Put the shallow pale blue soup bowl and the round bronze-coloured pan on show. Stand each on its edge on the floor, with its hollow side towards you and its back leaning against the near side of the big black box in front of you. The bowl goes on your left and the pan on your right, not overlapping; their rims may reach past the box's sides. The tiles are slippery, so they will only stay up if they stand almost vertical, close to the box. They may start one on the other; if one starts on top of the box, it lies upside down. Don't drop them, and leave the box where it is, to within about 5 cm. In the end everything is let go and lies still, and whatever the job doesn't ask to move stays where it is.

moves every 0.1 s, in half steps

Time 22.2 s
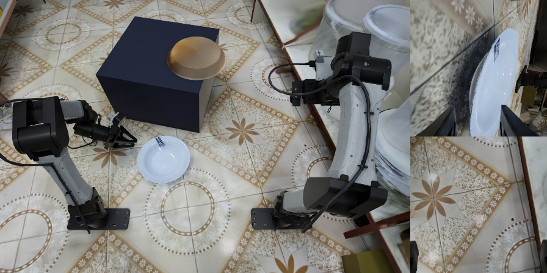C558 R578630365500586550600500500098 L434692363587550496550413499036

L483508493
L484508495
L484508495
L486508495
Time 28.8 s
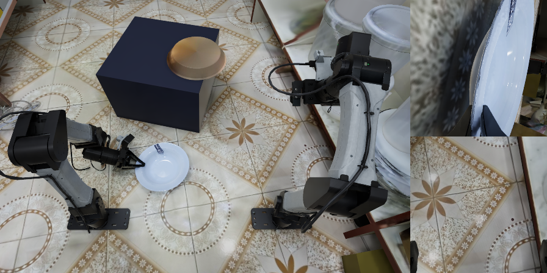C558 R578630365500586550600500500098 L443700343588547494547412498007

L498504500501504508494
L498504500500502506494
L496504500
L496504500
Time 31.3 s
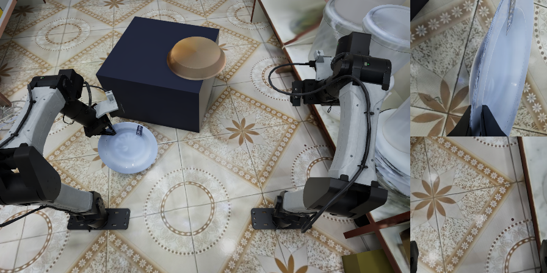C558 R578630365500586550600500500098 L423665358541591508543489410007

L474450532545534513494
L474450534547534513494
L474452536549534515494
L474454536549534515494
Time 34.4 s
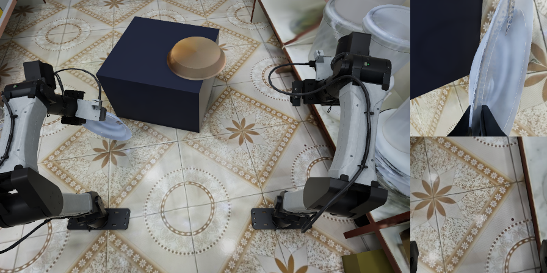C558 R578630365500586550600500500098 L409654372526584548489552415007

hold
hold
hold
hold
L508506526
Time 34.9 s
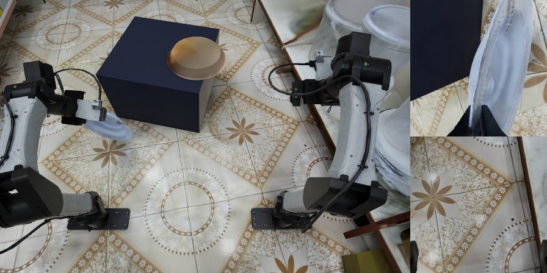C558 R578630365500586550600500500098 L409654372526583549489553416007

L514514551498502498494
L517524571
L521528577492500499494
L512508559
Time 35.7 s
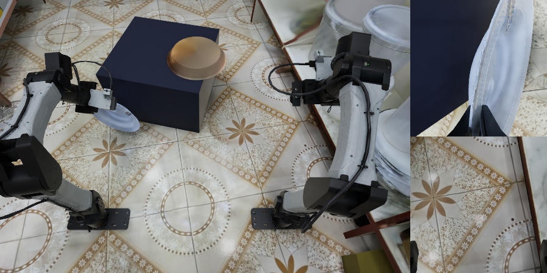C558 R578630365500586550600500500098 L413660387529584546488551415007

L505498536
L502498532500496506494
L502498532500496506494
L502500532
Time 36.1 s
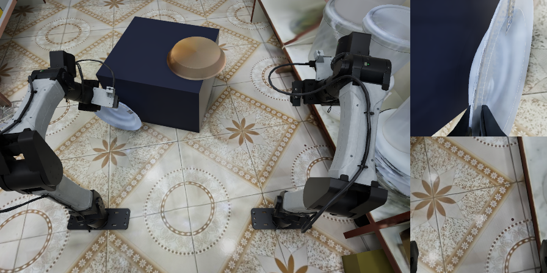C558 R578630365500586550600500500098 L414662390528584546488551415007

L502500530
L502502528
L502504528
L502504524
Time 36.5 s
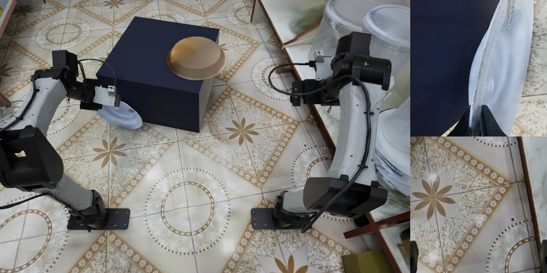C558 R578630365500586550600500500098 L414663392528584546488551415007

L499504518
L501506514
L501506514
L501506514
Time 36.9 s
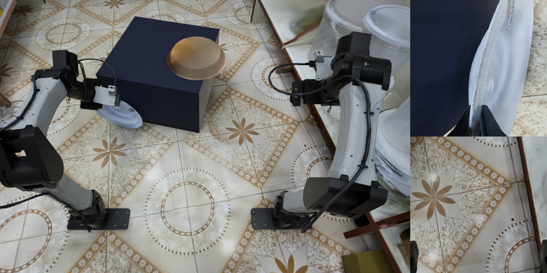C558 R578630365500586550600500500098 L414663392528584547488552415007

L501506514
L501506514
L499504512
L499504510
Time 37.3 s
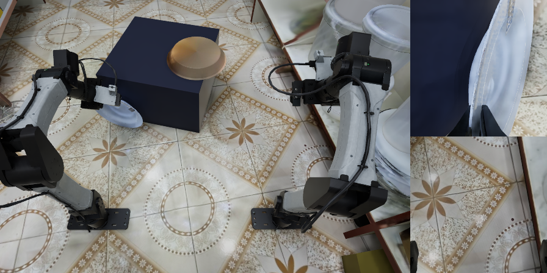C558 R578630365500586550600500500098 L414663393528584547488552415007

L499504510
L499506510
L499504510
L498506506
L496504504
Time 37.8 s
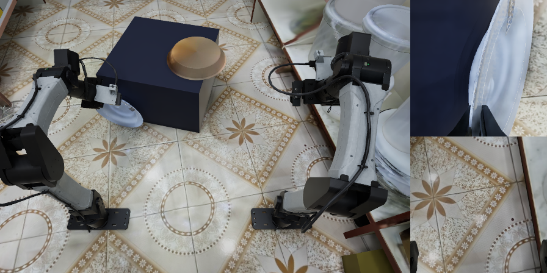C558 R578630365500586550600500500098 L414663394528584547488552415007

L496506504
L496506504
L496506504
L496504504
L496506504
L498504504
L498504502
L498506502
L496506502
L496504502
L496504502498500502529
L496504502498500502529
L496506502498500502520
L498508500
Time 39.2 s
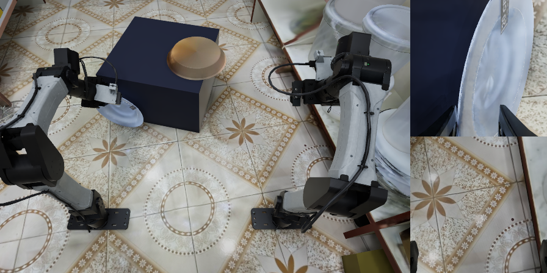C558 R578630365500586550600500500098 L414662394527584548488552416034

L498508500
L498510500
L498510500
L498510500
R487502511512492493460 L497490490502500502500
R475506520523482486460 L497472482508500503500
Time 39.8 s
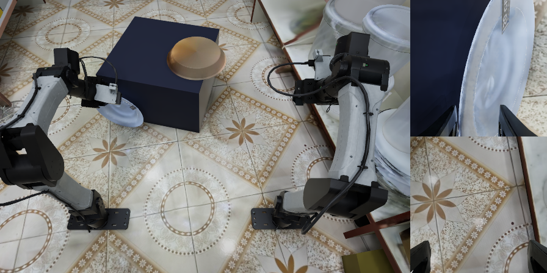C558 R577631367500584554600499503069 L414662394527583548488553416034

R463510521529476480478 L496452474514500503500
R463510515531474478500 L496438466518500505500
R465512516530474476500 L492442446522500502500
R469516518530474474500 L487456429522500500500
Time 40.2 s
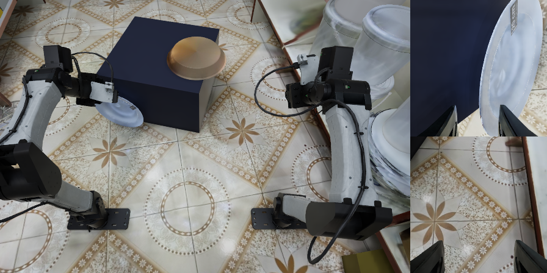C558 R570631372498573569598489514057 L414652392526578557487561422034

R471518516526476474500 L482472415520496497500
R473516514524476474500 L478478411517492491500
R483512509517482479500 L485492431511494491500
R481512511521482479500 L486494447505486482500
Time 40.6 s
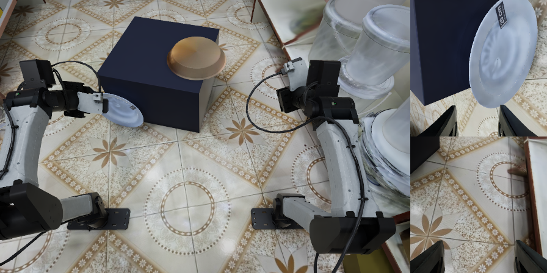C558 R564633376495559580594475524057 L411645378525569568492572431034

R475512518526480476500 L483496457498478474500
R469516518528476474500 L477496461494468466500
R469518516526476474500 L481496461489464463500
R469520518526476474500 L481500463487462461500
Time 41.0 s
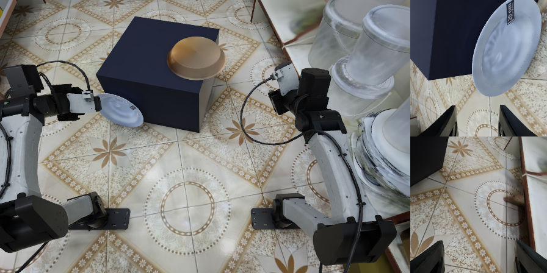C558 R560633380491546588588462529057 L407641375523565572509572432034

R467518518526476474500 L480498467487460461500
R467518516526476474500 L480494467489460461500
R465518516526476474500 L480488469491460461500
R463518515526474474500 L480482469493460460500
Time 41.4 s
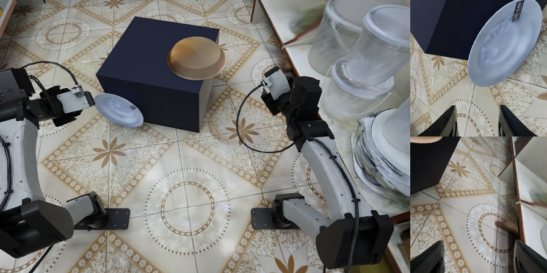C558 R555634385486531594580447529057 L403640371520565573535565432034

R461518515524472474500 L480478471493460462500
R459522515522472474500 L480474473495460464500
R457526517522472474500 L480472473495462464500
R455532517520472475500 L482476475496466468500
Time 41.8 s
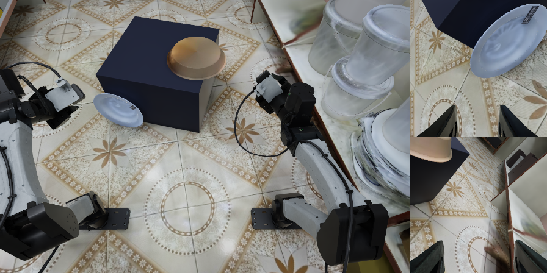C558 R549634388476514596568432527057 L399637367516565574560553441034

R457532517520472477500 L484478477498470470500
R457530517522472476500 L488482479498474474500
R457530515522472476500 L491484481498478478500
R457532515520472475500 L495486484499482482500
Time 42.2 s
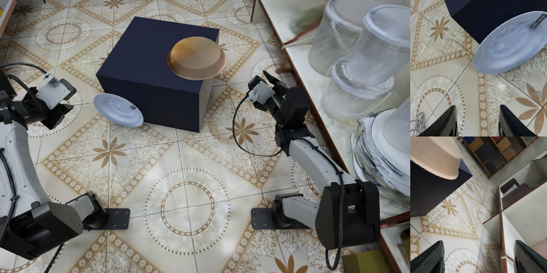C558 R545635392466502594559423523057 L396635365514564575572546448034

R457532515520472475500 L497490486499486486500
R455530515522472474500 L499494486499490490500
R455532515524472474500 L499494488500492494500
R455532515524470474500 L501494488500496496500
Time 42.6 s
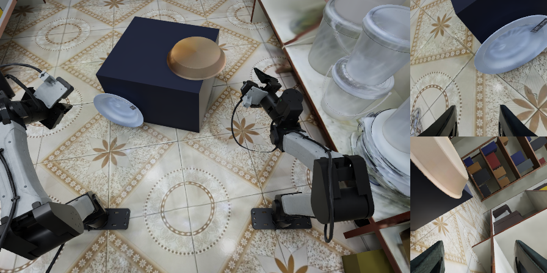C558 R538636396453490588546413515057 L396634365513564576577542451034

R453536517524470472500 L501496490
R451532517528468472500 L501496490
R453524519532468472500 L499498490
R455512521534470474500 L499496490
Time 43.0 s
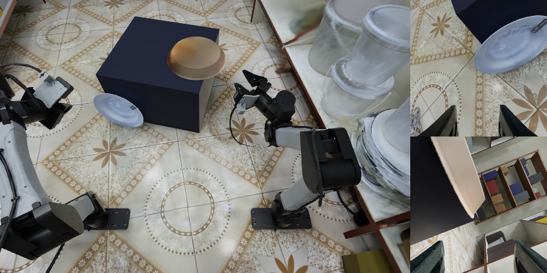C558 R530642400439485577533406508057 L396634365513564576577542451034

R461502519532474476500 L501498490
R475500514523480482500 L501498490
R479498510521484485500 L501498490
R483496511521486486500 L501498492
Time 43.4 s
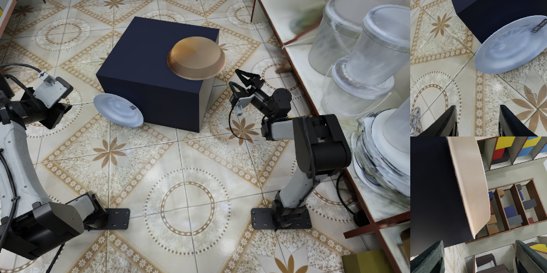C558 R525643401429481568525403500057 L396634365513564576577542451034

R485498513519488489500 L501498492
R487502513517488489500 L501498490
R489500513517490489500 L501498490
R491498511513492491500 L501498490
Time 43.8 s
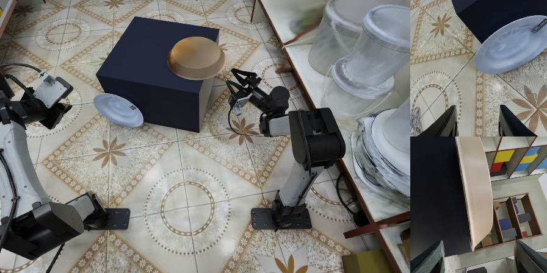C558 R523643403424480562521402494057 L396634365513564576577542451034

R495498510514494493500 L501498492
R495498510514494493500 L501498492
R497500510510496493500 L501498492
R501500508506498496500 L501498492
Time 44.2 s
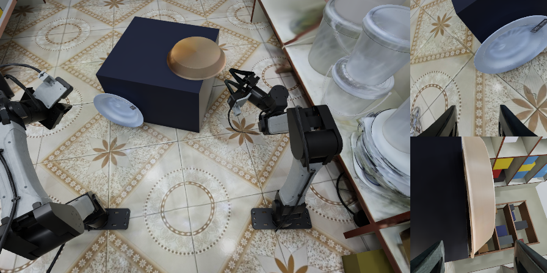C558 R521643403422479559519402490057 L396634364513564576577541451034

R502496506 L501498492
R505496508 L502498494
R505496508 L502498494
R505496508 L502498494
R505496508 L502498494
R505496508 L502498494
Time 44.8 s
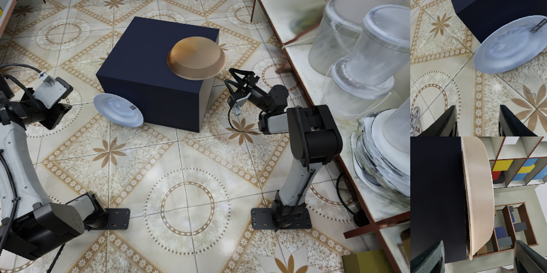C558 R521643403421479558518402489057 L396634364513564575577541452034

R505498508 L500498494
R506500506
R506500506
R504500506
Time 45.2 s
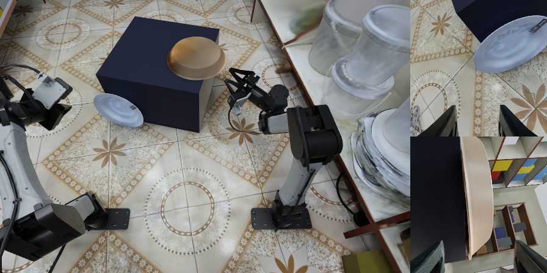C558 R521643403421479558518402489057 L396633364513564576578541452034

R504502506
R504500506
R489494517502502502500
R476488528504502502500
R464484537504502504500
R459484539504502506500
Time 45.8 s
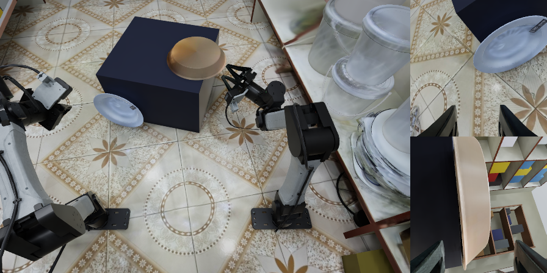C558 R518641406421477556519403487057 L396633363513564576578541452034

R459484541502504506500
R459486543502506506500
R474490532500508506500
R490496523500508504500
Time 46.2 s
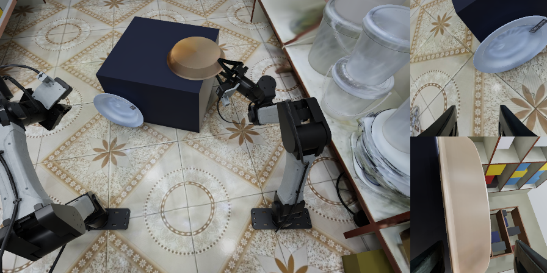C558 R511638411421474555521403485057 L396633363513564576578541452034

R501502516498508502495
R501502514498506502495
R501502512
R501502512
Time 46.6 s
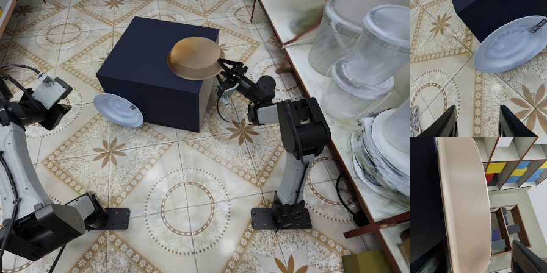C558 R511638411421474556522404485052 L396633363513564576578541452034

R501502512
R501502512
R501502508500504500495
R498502506500502500495
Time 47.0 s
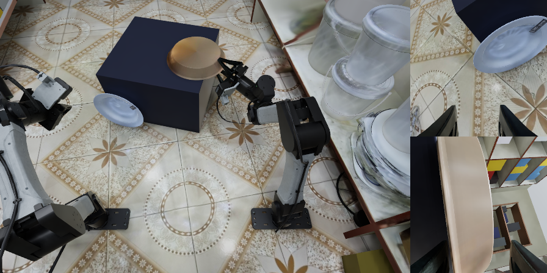C558 R512639412422474557522404485049 L396633363513564576578541452034

R498500502500502500491
R498500500500500500491
R498500500500500500491
R498500500500500500491
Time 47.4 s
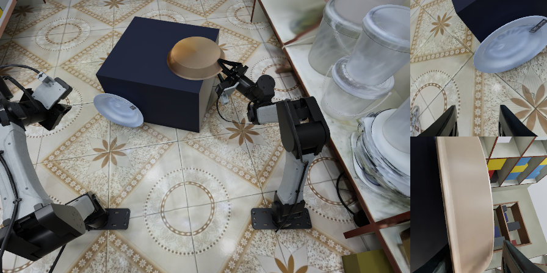C558 R512639413423474558522404485038 L396633363513564576578541452034

R498500498500500500491
R498500498500500500491
R498500498502500500491
R498496498502500500491
